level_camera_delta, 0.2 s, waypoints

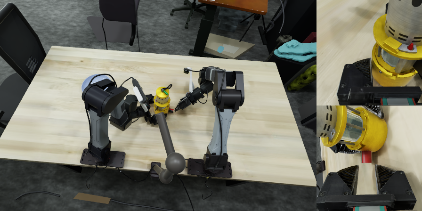R 115 805 453, -78 54 -32, 22 71 67, 33. L 37 818 461, 85 33 40, 42 0 -91, 84. Camera 846, 2 87 50, 100 -2 0

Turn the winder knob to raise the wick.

R492498487501500499499 L500500500500500500492
